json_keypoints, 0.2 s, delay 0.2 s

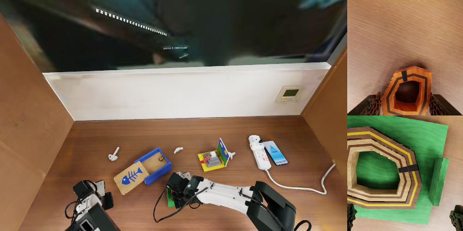R 219 28 46, 26 3 -97, 28 -96 4, 87. L 201 424 20, 31 12 -94, 36 -93 0, 41. Camera -49 68 882, 69 2 -72, 0 -100 -3
{"right": {"points": [187.9, 24.1, 161.9, 204.2, 79.2, 43.7, 233.9, -23.5, 48.4]}, "left": {"points": [163.5, 409.6, 133.1, 212.0, 396.0, 20.0, 189.7, 452.9, 20.1]}}

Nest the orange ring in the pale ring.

{"right": {"points": [200.4, -20.4, 185.0, 215.9, 40.7, 69.6, 229.2, -65.9, 65.0]}, "left": {"points": [162.3, 415.0, 172.8, 212.6, 407.2, 61.2, 195.9, 454.8, 61.8]}}
